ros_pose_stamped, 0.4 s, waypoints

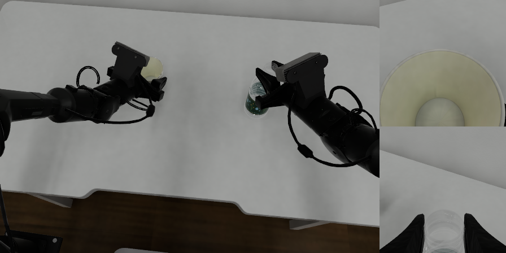R 398 -165 187, 80 48 -37, 51 -86 -1, 33. L 437 101 81, 74 -34 -58, -41 -91 0, 67. Camera 36 -35 694, 40 4 -92, 9 -100 0
right_pose: {position: {x: 0.3979, y: -0.1655, z: 0.1869}, orientation: {x: -0.800, y: -0.216, z: -0.538, w: 0.152}}
right_gripper: {position: 0.0326}
left_pose: {position: {x: 0.4371, y: 0.1009, z: 0.0814}, orientation: {x: 0.869, y: -0.187, z: 0.447, w: 0.097}}
left_gripper: {position: 0.0672}

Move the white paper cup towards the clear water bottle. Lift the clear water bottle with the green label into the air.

right_pose: {position: {x: 0.3792, y: -0.1713, z: 0.2174}, orientation: {x: -0.765, y: -0.258, z: -0.557, w: 0.194}}
right_gripper: {position: 0.0273}
left_pose: {position: {x: 0.4389, y: 0.0525, z: 0.0690}, orientation: {x: 0.857, y: -0.228, z: 0.446, w: 0.122}}
left_gripper: {position: 0.0623}
